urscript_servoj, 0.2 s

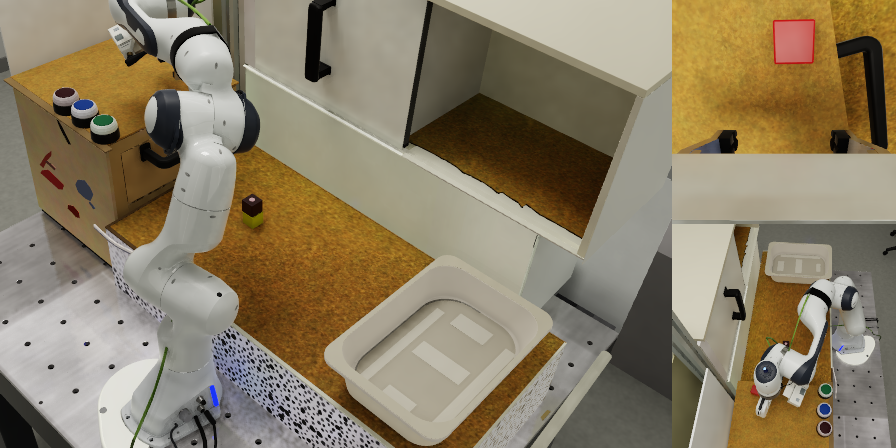R joints 7 23 57 -80 -19 94 127, 500 -391 278, 0 1 -100, -96 27 0, 79. Camera -886 638 1258, 47 -59 -65, -74 -67 6
servoj([0.1302, 0.3972, 1.0000, -1.3921, -0.3234, 1.6357, 2.2170])
rq_move(2)

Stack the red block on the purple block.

servoj([0.1206, 0.4228, 0.9671, -1.3663, -0.3359, 1.6381, 2.1702])
rq_move(1)
